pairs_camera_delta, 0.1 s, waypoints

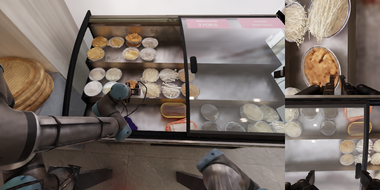R 464 -61 376, 2 3 100, -100 -4 2, 88. L -93 -15 834, 3 1 100, -3 100 -1, 13. Camera 798, -2 -50 -87

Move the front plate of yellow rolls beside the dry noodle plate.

R: grip=+1 | L: position x=+0 y=-3 z=-3 rotation rx=-0.2 ry=+0.2 rz=-0.1 grip=+1
